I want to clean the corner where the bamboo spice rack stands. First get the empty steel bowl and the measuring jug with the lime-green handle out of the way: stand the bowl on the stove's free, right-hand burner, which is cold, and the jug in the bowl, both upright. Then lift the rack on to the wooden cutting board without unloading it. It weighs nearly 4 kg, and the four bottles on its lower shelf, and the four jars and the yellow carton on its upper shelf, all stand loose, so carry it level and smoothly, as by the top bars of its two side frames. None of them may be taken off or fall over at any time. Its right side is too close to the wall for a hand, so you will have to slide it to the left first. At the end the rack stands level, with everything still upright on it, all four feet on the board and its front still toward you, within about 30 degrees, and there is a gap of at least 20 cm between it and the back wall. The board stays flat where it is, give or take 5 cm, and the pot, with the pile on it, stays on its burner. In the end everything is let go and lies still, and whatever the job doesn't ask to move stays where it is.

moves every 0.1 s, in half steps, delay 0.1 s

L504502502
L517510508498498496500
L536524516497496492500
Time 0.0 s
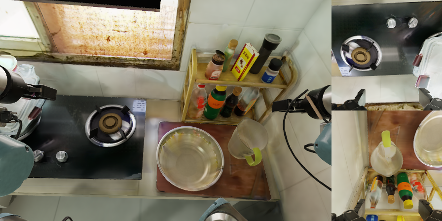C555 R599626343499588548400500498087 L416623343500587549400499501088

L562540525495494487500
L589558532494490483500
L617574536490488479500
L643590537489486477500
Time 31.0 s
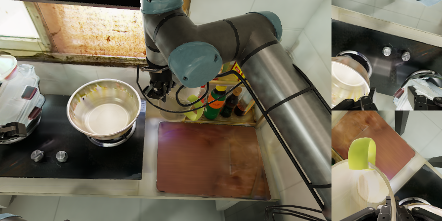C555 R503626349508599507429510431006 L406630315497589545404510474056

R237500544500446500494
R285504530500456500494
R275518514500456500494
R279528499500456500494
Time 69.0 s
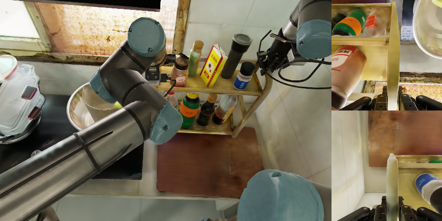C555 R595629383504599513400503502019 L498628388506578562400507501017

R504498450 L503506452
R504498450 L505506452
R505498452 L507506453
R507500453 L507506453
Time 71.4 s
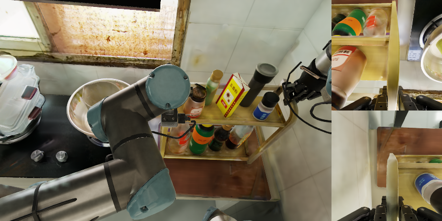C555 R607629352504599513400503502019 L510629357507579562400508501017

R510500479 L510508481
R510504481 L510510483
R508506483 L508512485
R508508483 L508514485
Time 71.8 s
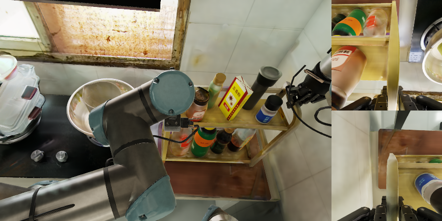C555 R609629349504599513400503502019 L512629354507579562400508501017

R508508487 L508514487
R505510489 L505516491
R503512492 L505518493
R503512494 L502518496
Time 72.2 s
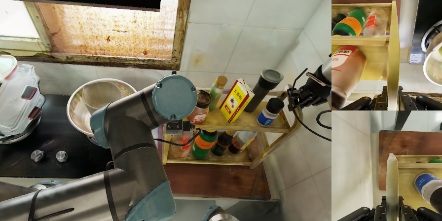C555 R610630347504599513400503502019 L513630352507579562400508501017

R502512496 L502518496
R500512496 L500518498
R500512498 L500518500
R500510498 L500518500
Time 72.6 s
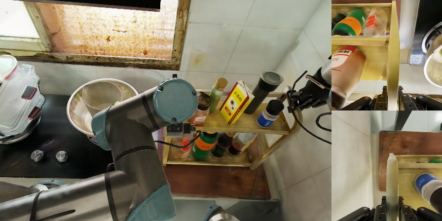C555 R610632347504599513400503502019 L513632352506579562400508501017

R500510500 L500516500
R500508500 L500516500
R498506500 L500512500
R498506500 L500512502
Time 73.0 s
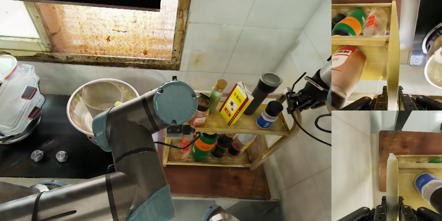C555 R610633347503599513400503501019 L513633352507579562400508501017

R498506500 L500512502
R498508500 L500514502
R498508500 L500514502
R498508500 L500514502
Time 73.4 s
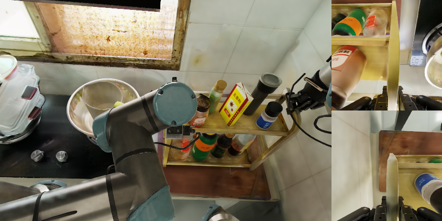C555 R610634347504599513400503501019 L513634352507579562400508501017

R498508500 L500514502
R498508500 L500514502
R498508500 L500514502
R498508500 L500514502
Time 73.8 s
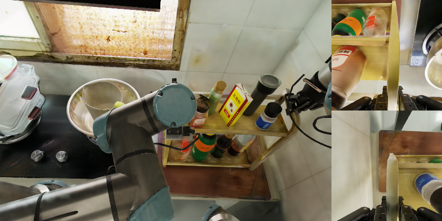C555 R610635347504599513400503501019 L513635352507579562400508501017

R498506500 L498514500
R498506500 L498512500
R498506498 L498512500
R498506498 L498510500
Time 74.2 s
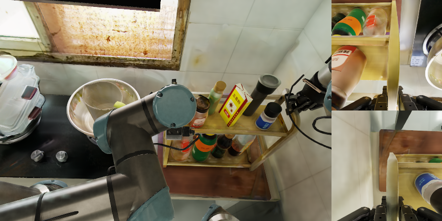C555 R610635347504599514400504501019 L513635352507578562400508501017

R498506498 L498510500
R498506498 L500508500
R498506498 L500508500
R498506498 L500508500
R498506498498500500514 L500508500500500502516
R498506498498500500513 L500508500500500502516
R498506498498500500513 L500508500500500502516
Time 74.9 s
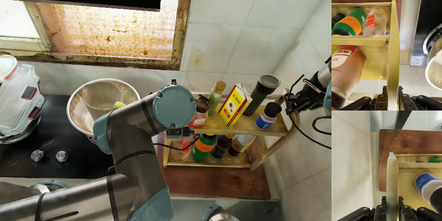C555 R610635347504599514400504501019 L513635352507578562400508501017

R498506498498500500513 L500508498500500502516
R498506498498500502513 L500504498500500502509
R498506500
R498506500
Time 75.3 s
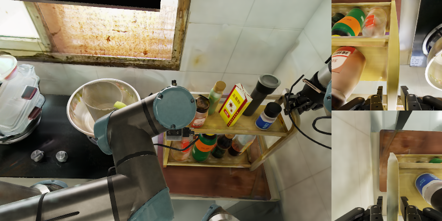C555 R610635347504599514400504502033 L513636352506578562400507501033

R498504500
hold
hold
hold
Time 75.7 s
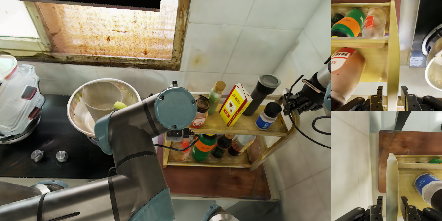C555 R610636347503599513400503501033 L513636352506578562400507501033

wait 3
R500486498 L498486498
R500474496 L499476494
R499438488 L490442485
R500404482 L482410478
R500380468 L464388478
R499366458 L448374482
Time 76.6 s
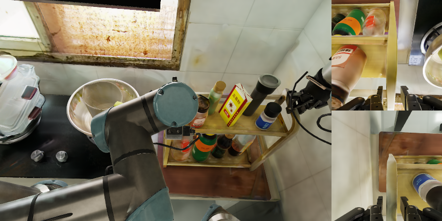C555 R610628345503599513400503501033 L512629350506578562400507501033

R499382458 L445390486
R498402462 L449410490
R499434472 L462440496
R500458482 L476464497
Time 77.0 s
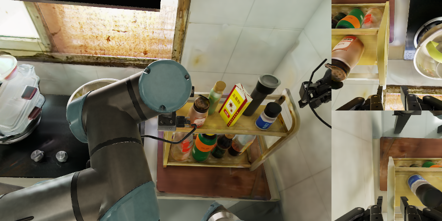C555 R610616341503599513400503501033 L506617348506578562400507501033

R499476490 L486482498
R498486496 L492492499
R498492498 L496496500
R500494498
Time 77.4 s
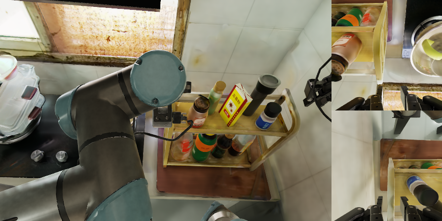C555 R610613339503599513400503501033 L504614348506578562400507501033

R500496500
hold
hold
hold
